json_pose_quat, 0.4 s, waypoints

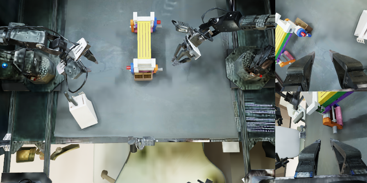R 4 -119 121, -49 72 -49, 71 0 -70, 22. L -28 208 182, -17 -54 -82, -60 72 -35, 35. Camera -291 28 1039, 18 1 -98, -1 -100 -1
{"right": {"position": [0.004, -0.119, 0.121], "rotation": [0.506, -0.706, -0.496, -0.010], "gripper": 0.022}, "left": {"position": [-0.028, 0.208, 0.182], "rotation": [0.169, 0.284, -0.911, 0.246], "gripper": 0.035}}

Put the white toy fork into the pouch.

{"right": {"position": [0.002, -0.121, 0.121], "rotation": [0.505, -0.706, -0.497, -0.008], "gripper": 0.023}, "left": {"position": [-0.046, 0.239, 0.173], "rotation": [0.329, 0.243, -0.894, 0.184]}}
